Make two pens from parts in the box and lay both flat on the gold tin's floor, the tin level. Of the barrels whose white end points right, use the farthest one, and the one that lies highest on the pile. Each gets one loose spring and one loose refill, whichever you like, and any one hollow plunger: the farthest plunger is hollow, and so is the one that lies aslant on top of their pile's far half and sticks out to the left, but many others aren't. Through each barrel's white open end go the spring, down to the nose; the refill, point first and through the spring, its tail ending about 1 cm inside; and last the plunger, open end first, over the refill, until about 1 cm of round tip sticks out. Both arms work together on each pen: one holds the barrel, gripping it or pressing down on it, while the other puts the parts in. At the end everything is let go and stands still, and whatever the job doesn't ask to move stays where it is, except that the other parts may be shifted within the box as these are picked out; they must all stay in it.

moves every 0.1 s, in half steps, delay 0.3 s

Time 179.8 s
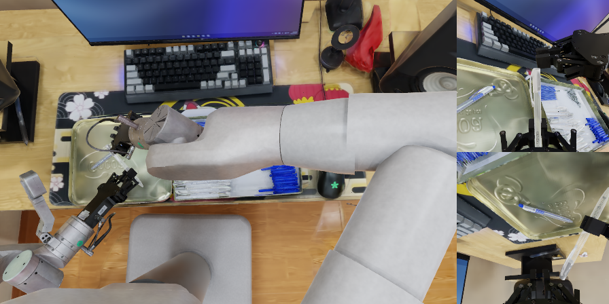C577 R438664295439577520470501405009e549582268 L440676279552530580573435477009e336620221

R534508508499494490500e506484494
R516502505e504492498
R506500502
hold
R504502500
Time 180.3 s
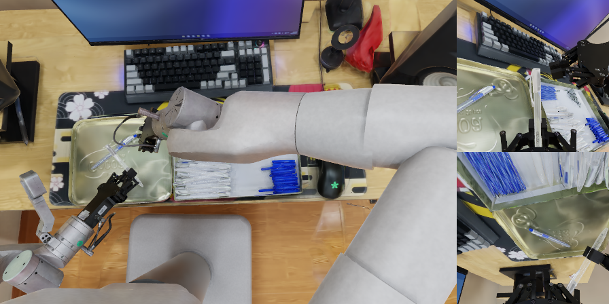C577 R447666296446583515479503402009e551576266 L440676279552530580573435477009e336620221

R504502500
R504502500
hold
R506514496498496494500e490496505
R521548489495482476500e461488522
R546582490494468454500e422474538
R574592502493464438500e392466544
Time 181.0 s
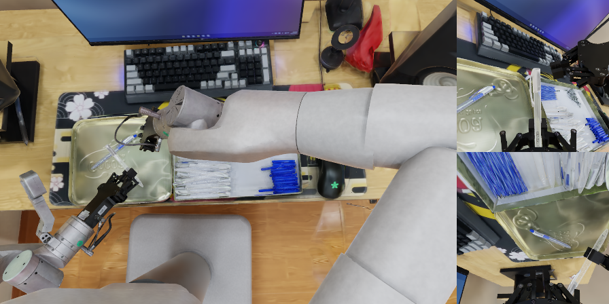C577 R448667296447584513480503402009e547574268 L440676279552530580573435477009e336620221

R593576523496466432500e382462536
R588544539501474438500e391466524
R558516535504484458500e425478512
R521504519503494482500e464490504
R502500504
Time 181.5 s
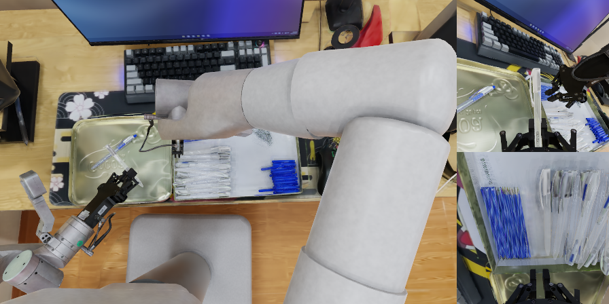C577 R466685296487599499505499400009e532569274 L440676279552530580573435477009e336620221

hold
hold
hold
hold
hold
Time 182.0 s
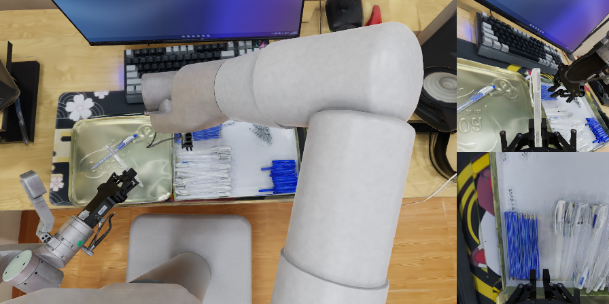C577 R471686300500600500510500400009e523567275 L440676279552530580573435477009e336620221

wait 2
R496508498500498500495
R492514496498498500495
R490518495498496500495
R490516495e508534506
R490516493498498500500e514536505
R489516491
R494514494496498500504
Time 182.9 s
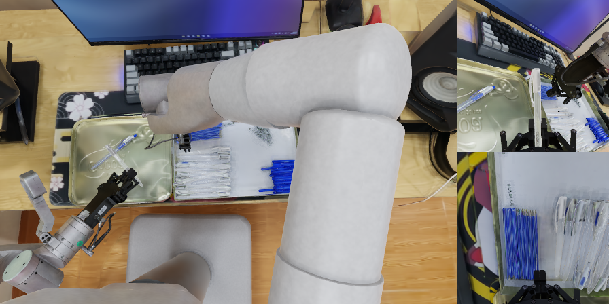C577 R469688300502600500513500401000e522569276 L440677279552530580573435477009e336620221

R494510496
R494510496e506522502
R496510496e510524501
R496510494
R496510496498500502500
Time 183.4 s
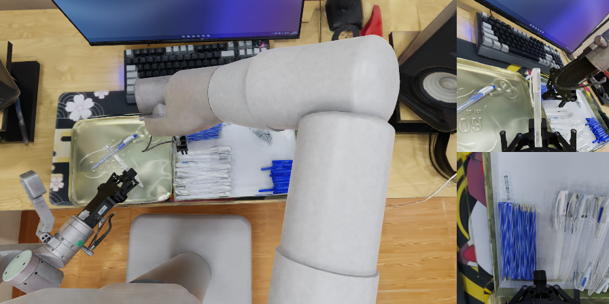C577 R467691298501600498513498401000e522573276 L440677279552530580573435477009e336620221

R496508498
R496508498
R496506498498498500500
R498506498
R500508500e506516500
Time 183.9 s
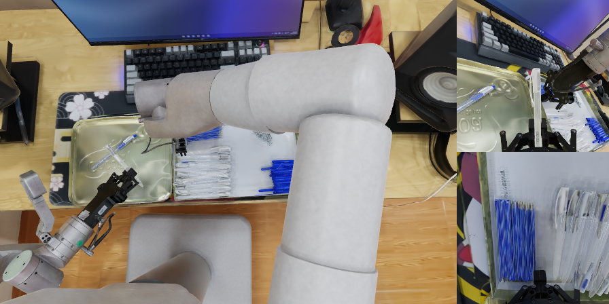C577 R467692298500600497513497401000e523577277 L440677279552530580573435477009e336620221

R502510500e510518499
R502510498
R504508498
R502508500
R502508500
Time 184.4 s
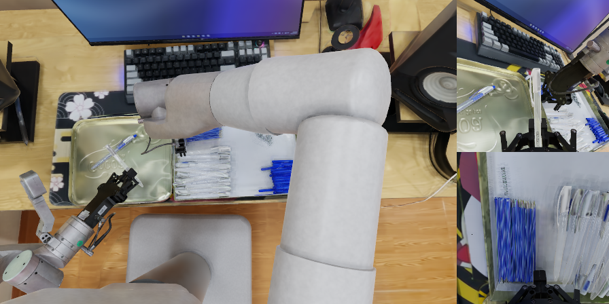C577 R466694297501600496514496401000e523579277 L440677279552530580573435477009e336620221

R502506502
R502504500
R502504500
hold
hold
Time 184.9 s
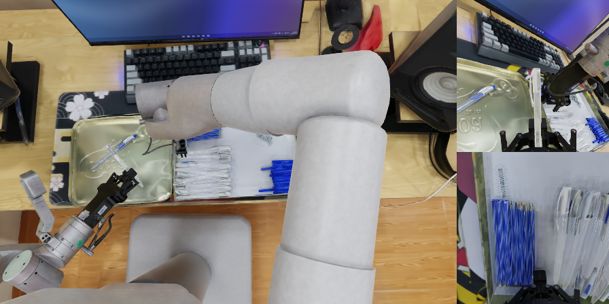C577 R466695297501600496514496401000e523580277 L440677279552530580573435477009e336620221

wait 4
R500502502
R500504504
R500506502
R498508500
R498506498
hold
R502502500
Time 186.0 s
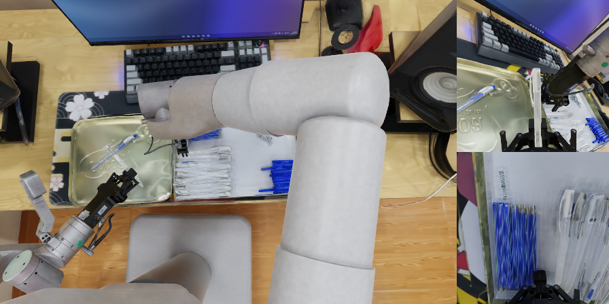C577 R467696298500600496514496401000e524580277 L440677279552530580573435477009e336620221

R506502502
R518502501
R530502502
R538502502500504498500
R538502500500506498500e534506492
R534502498e532508492
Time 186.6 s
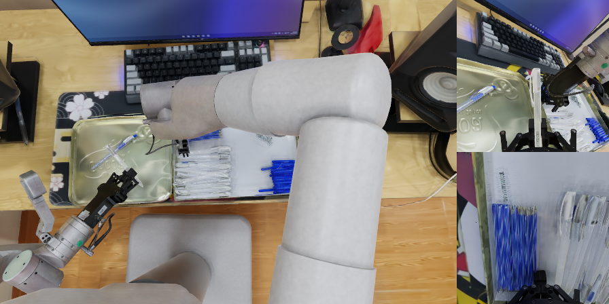C577 R468696298500600496514496401000e525581277 L440677279552530580573435477009e336620221

R530502494498508500500
R530502494498510500500
R532502496500510498500
R532502498500510498500
R532502498498510500500
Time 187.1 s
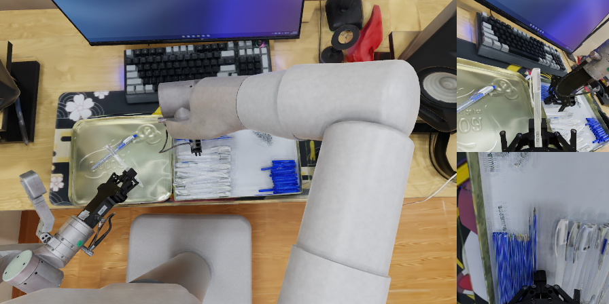C577 R476696299500600497510497401000e532581275 L440677279552530580573435477009e336620221

R532502500498510500500
R530502500500510498500
R530502500500510498500
R528502500500508500500
R526502501500508500500
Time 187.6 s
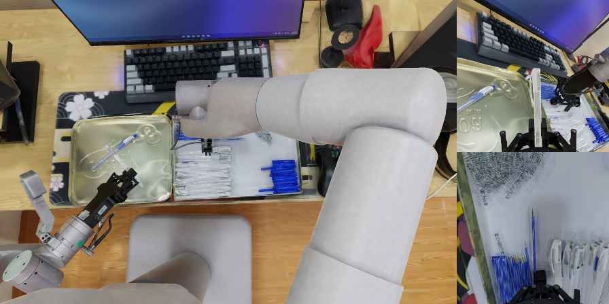C577 R482696299500600497502497400000e537581273 L440677279552530580573435477009e336620221

R524502501498506498500
R518502499498506498500
R512502501
R508502500
R504494498
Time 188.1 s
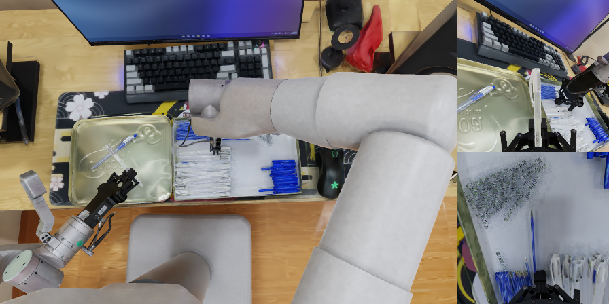C577 R487696299499600497496497400000e541581272 L440677279552530580573435477009e336620221

R504486498
R504476504504500500514
R503470512508500500509
R501478510506500500507
R498480504
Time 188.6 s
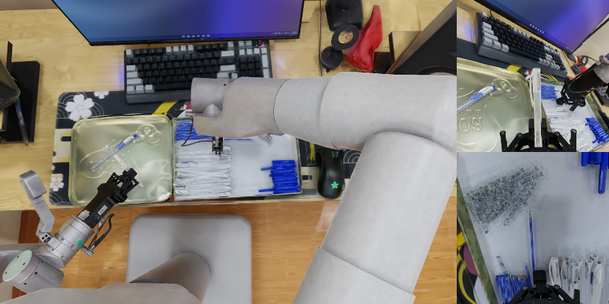C577 R489695299500600497495497400001e542580271 L440677279552530580573435477009e336620221

R498478502
R498482502
R498490502
R498496500
hold
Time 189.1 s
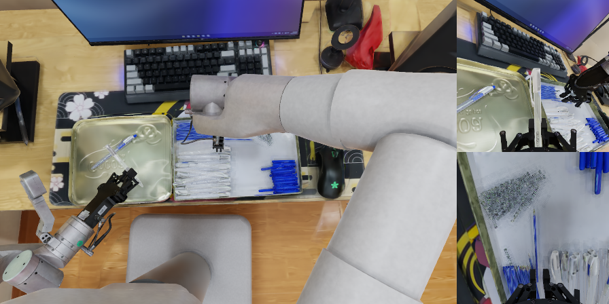C577 R489690301500600500495500400009e544577270 L440677279552530580573435477009e336620221

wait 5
R510506499
R522510499500498500500
R530514498
R528514499500498500500
R526514499500496500500
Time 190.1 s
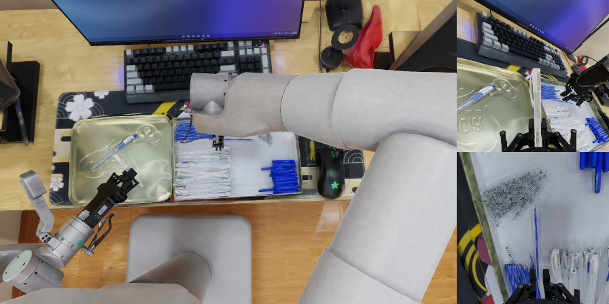C577 R490690301500600500495500400009e545576270 L440677279552530580573435477009e336620221

R528514497
R530514498500498500500
R526514499e519512489
R516516499e514518493
R506522496
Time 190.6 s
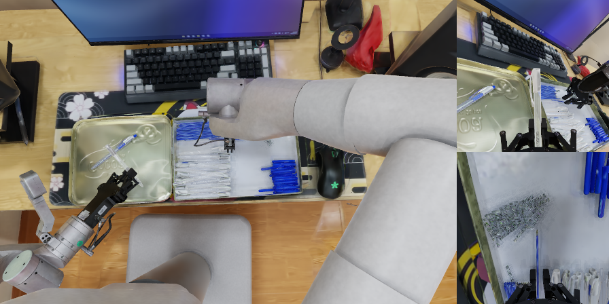C577 R497693300500600500498500400009e548577268 L440677279552530580573435477009e336620221

R504516496
R502508498
R496504498
R492504494
R484502493
